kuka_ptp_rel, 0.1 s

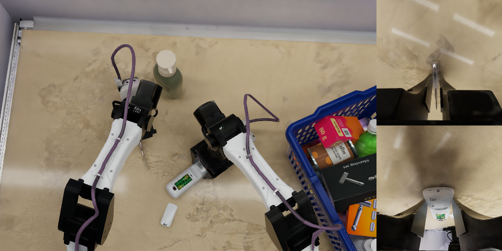R joints 35 145 127 -73 -8 85, 365 14 12, -10 10 -99, -78 -63 2, 47. L joints -17 132 106 -53 -15 -35, 448 196 17, 23 20 -95, 35 -93 -10, 12. Camera 147 45 1287, 25 1 -97, 4 -100 0

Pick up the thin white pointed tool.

R: GRIP(3.3)
L: PTP_REL {A1 0.47, A2 0.07, A3 -0.17, A4 -2.53, A5 1.77, A6 2.70}
L: GRIP(7.9)
